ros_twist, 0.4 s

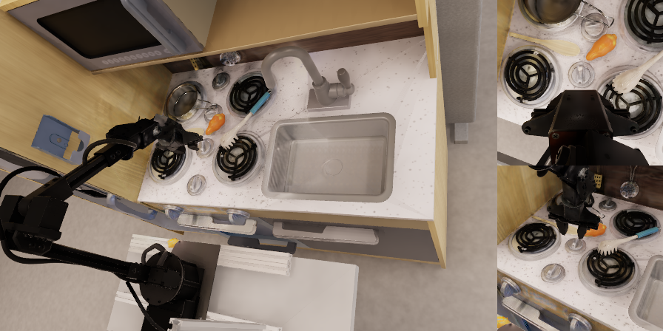R 285 30 153, 23 19 -96, 25 -96 -13, 29. Camera -8 -500 767, 32 48 -81, 17 -87 -46

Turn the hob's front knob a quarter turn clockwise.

twist: {linear: {x: -0.105, y: 0.024, z: -0.065}, angular: {x: -0.32, y: 0.43, z: -0.30}}
gripper: {position: 0.028}
